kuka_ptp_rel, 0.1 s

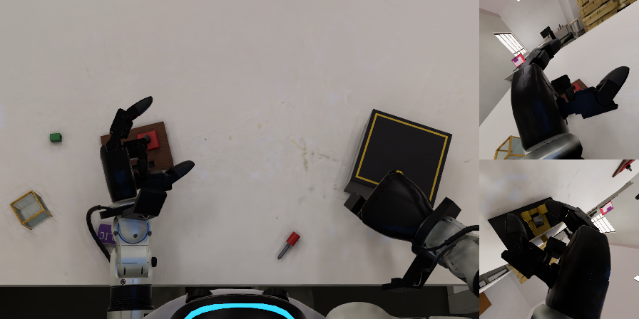R joints -35 -105 86 -23 -42 -6 -32, 204 -232 43, 26 -19 -95, 44 90 -5, 46, tips 3 57 132, 1 112 128, -40 44 61. L joints 11 -2 -1 -8 17 -10 14, 320 94 114, 58 -81 -1, -71 -50 -49, 94, tips -11 -29 130, -12 -142 133, -41 -42 56. Camera 0 -15 874, 34 0 -94, -2 -100 -1

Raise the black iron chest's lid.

R: PTP_REL {A1 2.31, A2 0.22, A3 1.72, A4 -2.64, A5 -3.82, A6 8.09, A7 -0.51}
R: GRIP(56.2)
R: SET_thumb({thumb_x -0.2, thumb_y -1.3, thumb_z 0.1})
